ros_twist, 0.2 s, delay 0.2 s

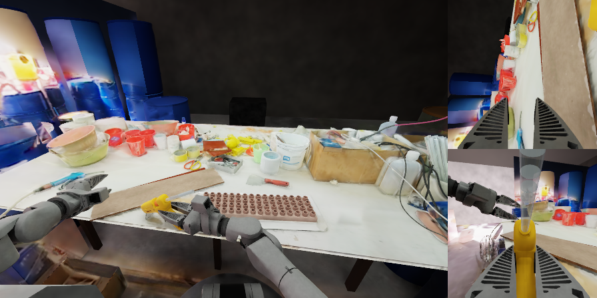R 270 248 78, 42 90 -10, 91 -42 0, 36. L 357 509 135, 93 8 -35, -34 -15 -93, 53. Base. Camera -239 23 592, 89 0 -46, -1 -100 -1

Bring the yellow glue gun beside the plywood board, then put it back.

right_twist: {linear: {x: 0.020, y: -0.037, z: 0.127}, angular: {x: -0.02, y: 0.00, z: 0.00}}
right_gripper: {position: 0.000}
left_twist: {linear: {x: 0.000, y: 0.000, z: 0.000}, angular: {x: 0.00, y: 0.00, z: 0.00}}
left_gripper: {position: 0.054}
cmd_vel: {linear: {x: 0.000, y: 0.000}, angular: {z: 0.00}}
